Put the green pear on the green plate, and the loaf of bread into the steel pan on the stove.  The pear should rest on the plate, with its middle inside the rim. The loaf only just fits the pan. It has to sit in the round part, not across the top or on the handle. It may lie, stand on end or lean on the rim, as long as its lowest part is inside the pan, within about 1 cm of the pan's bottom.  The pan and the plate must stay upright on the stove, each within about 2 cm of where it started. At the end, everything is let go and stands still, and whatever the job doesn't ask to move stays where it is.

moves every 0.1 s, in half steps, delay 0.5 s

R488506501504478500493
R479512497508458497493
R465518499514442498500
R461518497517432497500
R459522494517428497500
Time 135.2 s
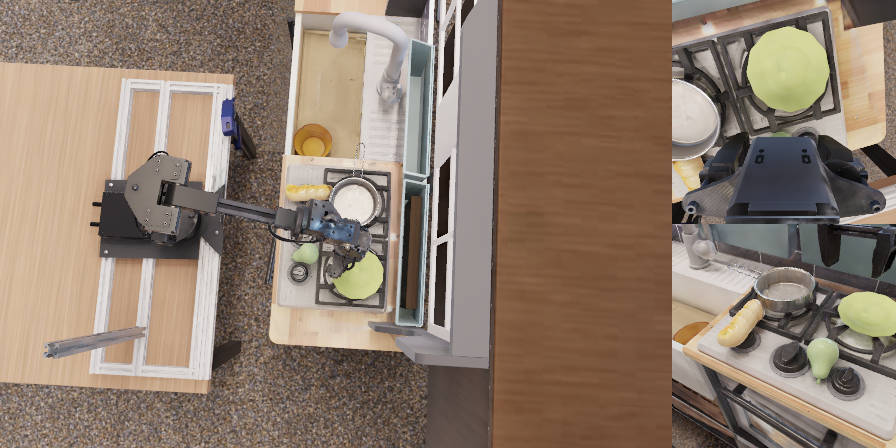C584 R498730260493599489529512595056

R461524494517430497500
R464530496517432497500
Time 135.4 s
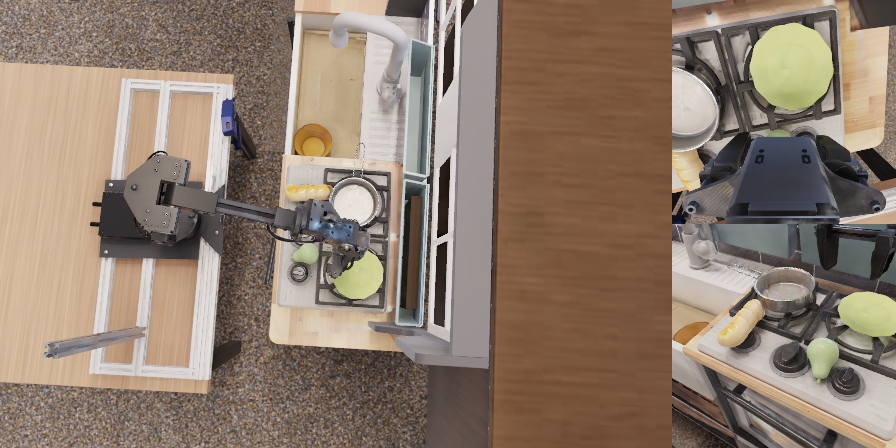C584 R497731260492599490522512597054

R470534497515430496500
R482530496510456498500
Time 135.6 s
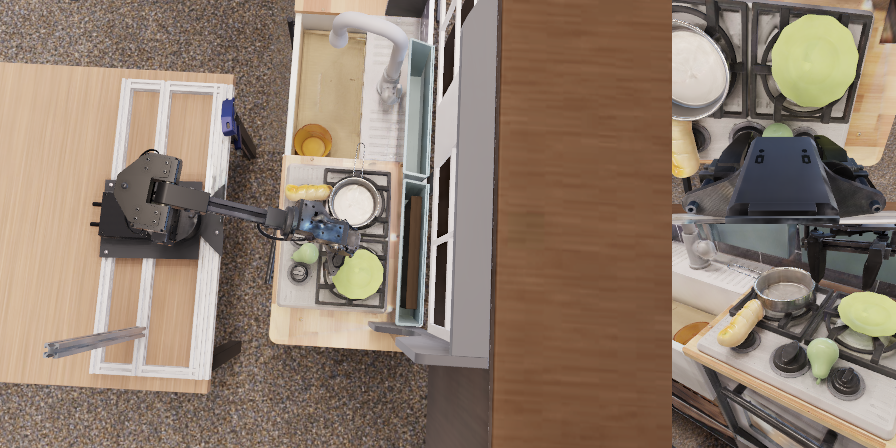C584 R494733262493600494498506600050

R494524495504484497500
R501514494
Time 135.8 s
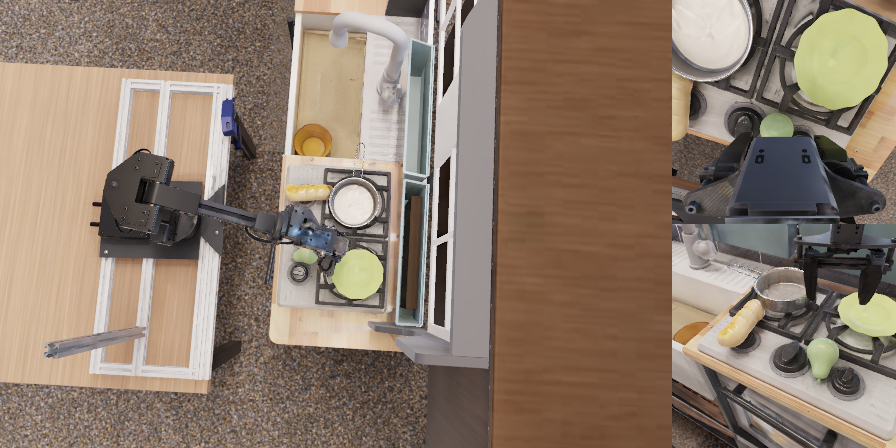C584 R490736262494600499469499595050

R501506494
R503502495
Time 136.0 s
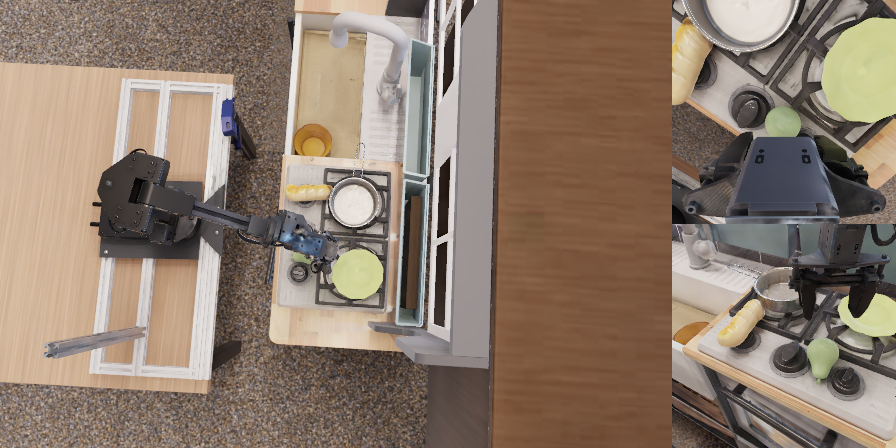C584 R485740263493600506439491578050

R503502495
R503500495
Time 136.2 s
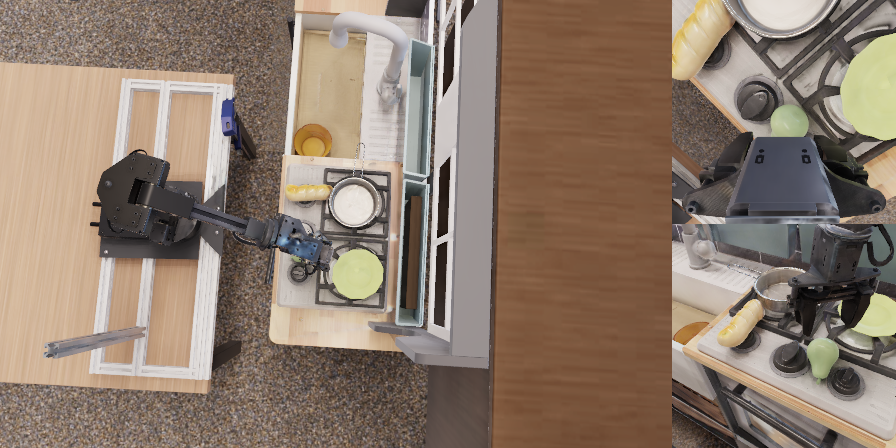C584 R484742264492599508429489569050

R503500495
R503502495
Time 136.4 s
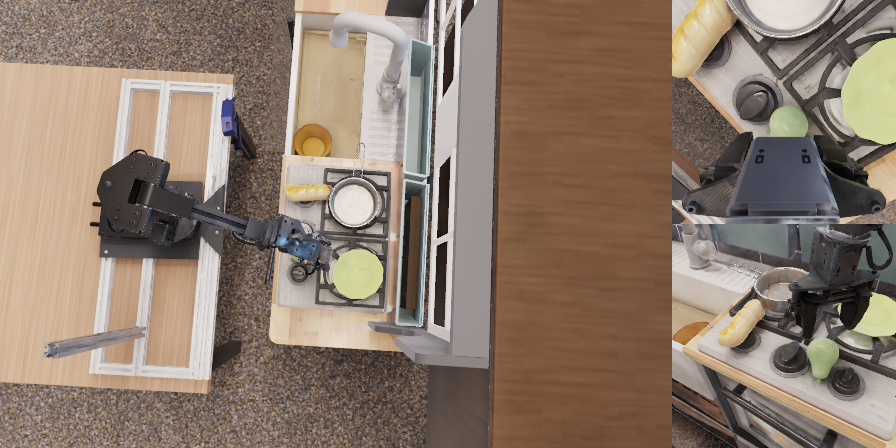C584 R484743264493599508427489568050

R503502495
R503502495
R503502495
R504500495
R503500495
R503502493
R502516492
R501532494
R496546494
R495550496
R496542494
R496534494
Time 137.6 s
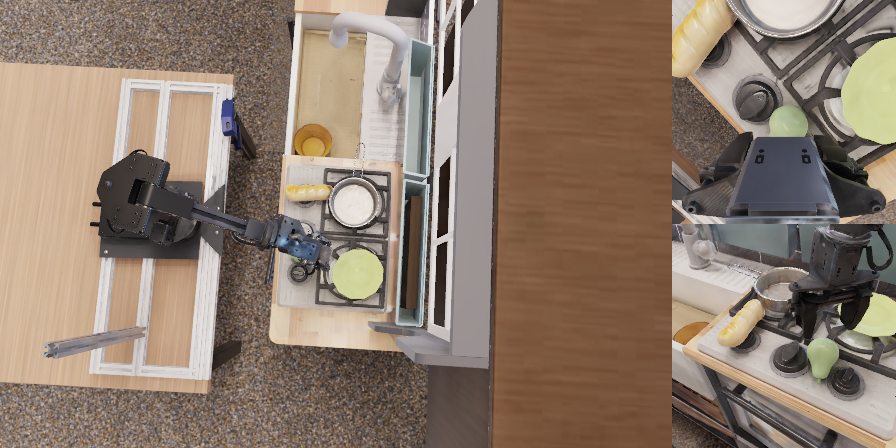C584 R484743263493599508427490568050

R498524495
R498518495
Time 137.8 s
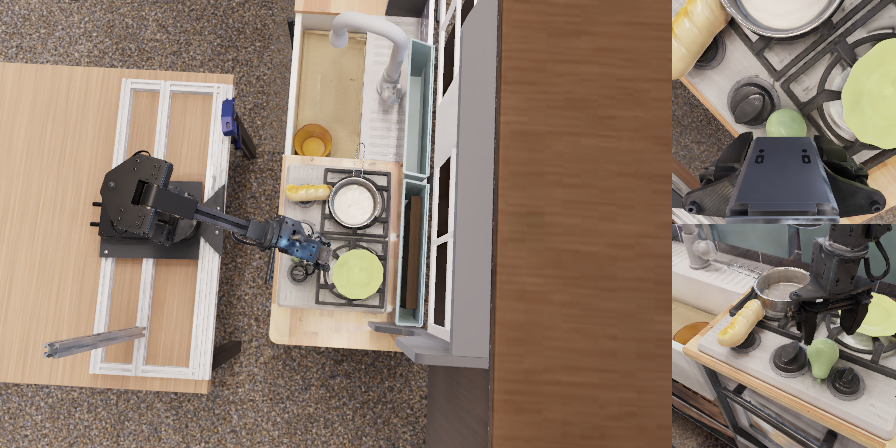C584 R484746263494600508427490568050

R501510494
R501506494
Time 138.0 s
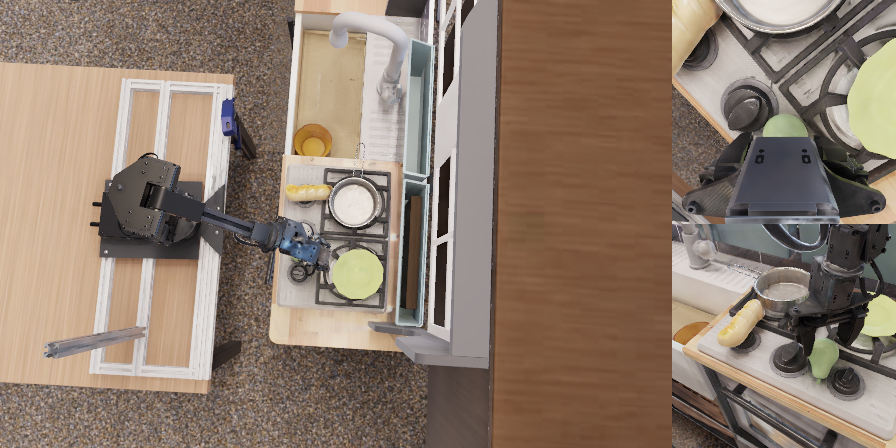C584 R484751263494599508427490568050

R503502495
R503502495
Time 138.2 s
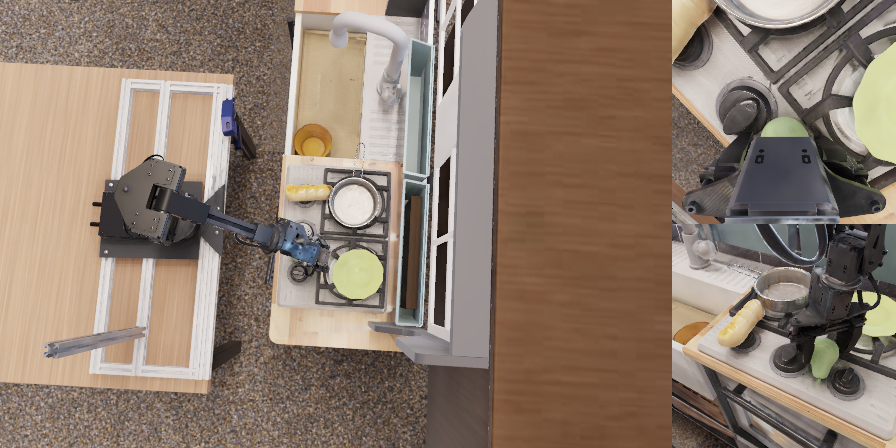C584 R483753263494599508427490568050

R501502494
R501502494
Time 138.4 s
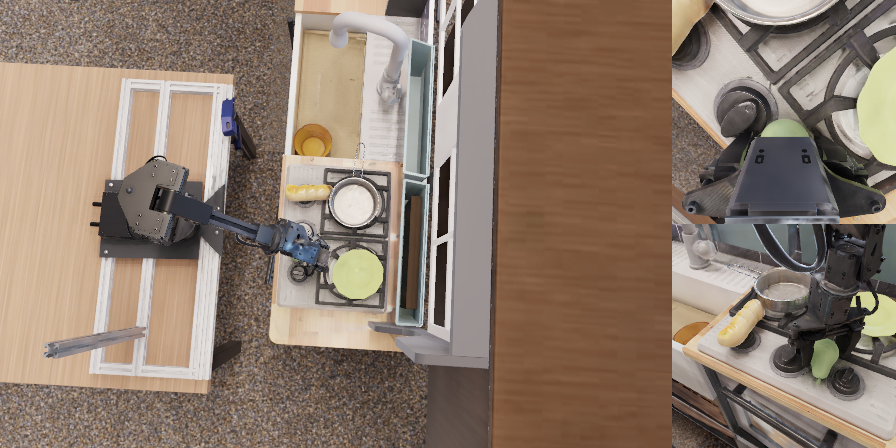C584 R483755263493599508427489568050

R503502495
R501502494
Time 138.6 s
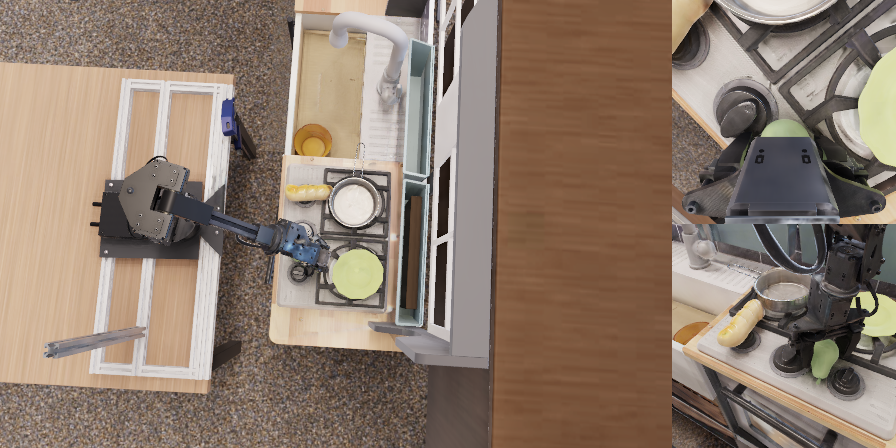C584 R483755263493599508427489568050

R501502494
R503502495
R503502495
R503502495
R503502495
R503502495501502498460
R503502495501502498460
R501502494499504497461
R501502494499502497462
R501502494498502499462
R501502494
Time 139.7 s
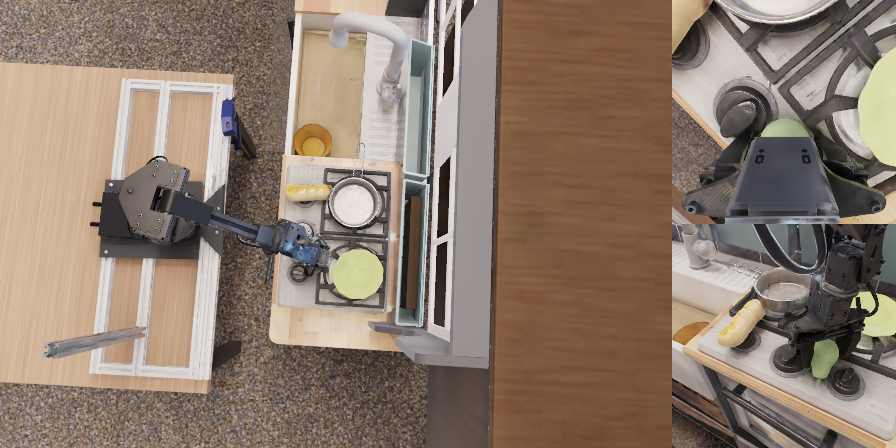C584 R483755263493599508427489568050

R501482494
R503464495
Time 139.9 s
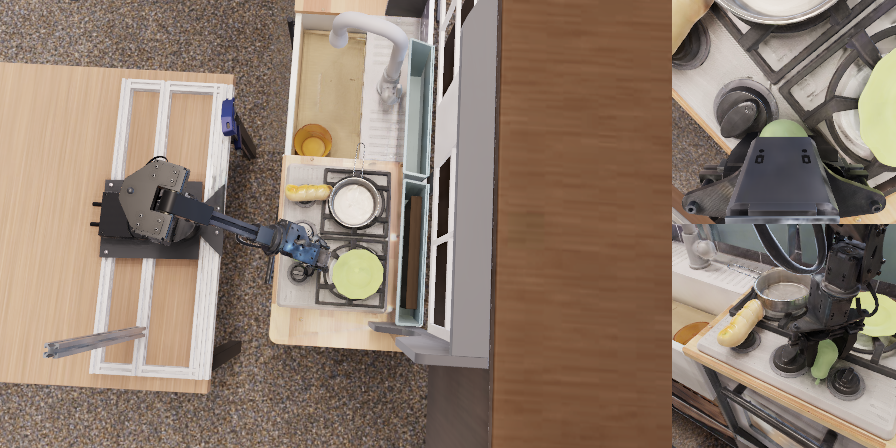C584 R483755263493599509427489568039

R521430488
R539402479498502495490
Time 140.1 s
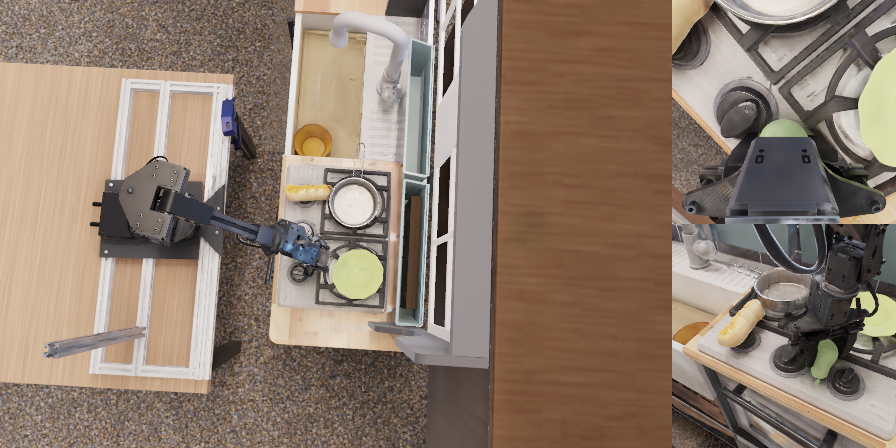C584 R483755263493599509427489568039

R579430460497504492490
R610472446497504492490
R604504445497504496490
